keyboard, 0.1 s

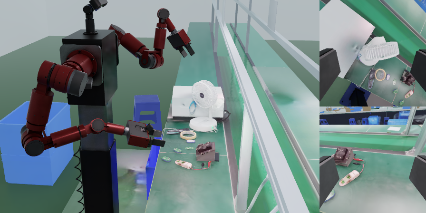R 1 687 1479, 94 29 16, 15 6 -99, 78. L 168 462 2175, 56 83 -3, 41 -31 -86, 78. Camera 893, 0 34 94, 100 0 0

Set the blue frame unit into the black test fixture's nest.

R> d8 r2 w31 i1 q4 j2 L> x1
